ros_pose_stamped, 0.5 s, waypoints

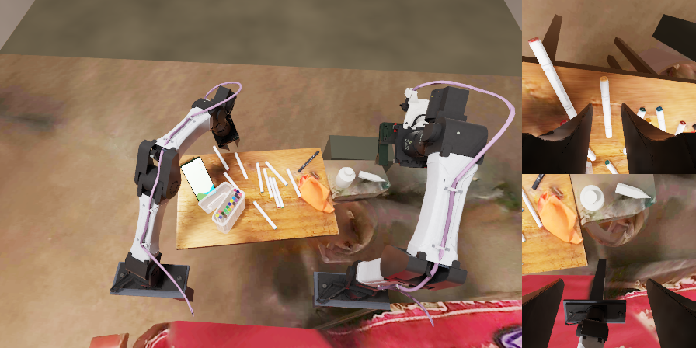R 276 -358 320, 49 0 -87, -1 -100 -1, 87. L 468 103 68, 31 -11 -94, 37 -90 23, 30. Camera -116 -26 954, 47 2 -88, 5 -100 1
right_pose: {position: {x: 0.2757, y: -0.3578, z: 0.3199}, orientation: {x: -0.967, y: 0.004, z: -0.255, w: 0.004}}
right_gripper: {position: 0.0870}
left_pose: {position: {x: 0.4679, y: 0.1033, z: 0.0676}, orientation: {x: 0.964, y: 0.205, z: 0.144, w: 0.087}}
left_gripper: {position: 0.0305}

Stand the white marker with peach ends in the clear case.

left_pose: {position: {x: 0.4696, y: 0.0961, z: 0.0461}, orientation: {x: 0.961, y: 0.223, z: 0.125, w: 0.101}}
left_gripper: {position: 0.0310}
